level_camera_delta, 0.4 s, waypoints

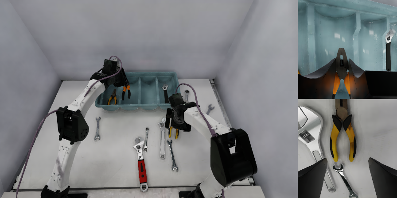R 152 739 379, 8 94 33, 98 -1 -21, 78. L -141 671 658, 29 63 72, 91 -41 -1, 24. Camera 799, 0 79 62, 100 0 0

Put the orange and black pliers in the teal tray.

R500530515502503498499 L503480504505501498476
